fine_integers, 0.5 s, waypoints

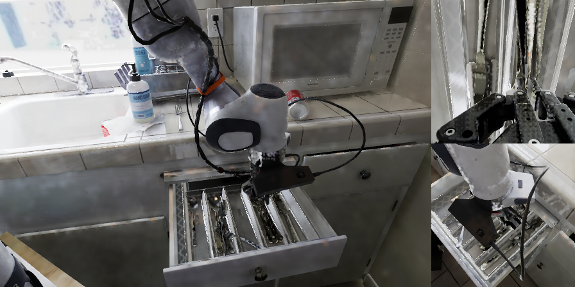R 513 -274 -175, 14 -1 -99, -63 77 -10, 11. Camera 13 -414 311, 75 44 -50, 48 -87 -4
51286,-27367,-17541,-10088,28315,-827,1106

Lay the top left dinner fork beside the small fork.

51390,-27383,-19982,-12024,27518,-730,1137
